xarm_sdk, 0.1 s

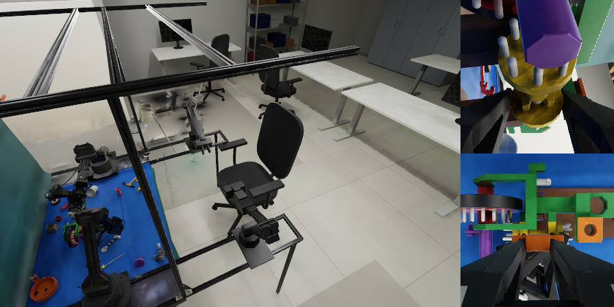R 84 59 218, 48 -7 -88, -11 -99 2, 17. L 83 30 101, 80 -59 12, -14 2 99, 37. Camera -346 1033 1182, -32 -70 -63, -91 42 0
right.set_servo_cartesian([84.2, 59.1, 217.6, 178.7, -28.9, -5.5])
right.set_gripper_position(218)
left.set_servo_cartesian([83.1, 30.4, 101.2, 83.2, -3.9, 53.7])
left.set_gripper_position(475)

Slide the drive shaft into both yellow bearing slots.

right.set_servo_cartesian([84.2, 59.0, 217.7, 178.7, -28.9, -5.5])
right.set_gripper_position(0)
left.set_servo_cartesian([88.3, 29.6, 100.1, 84.6, -3.5, 53.6])
left.set_gripper_position(0)
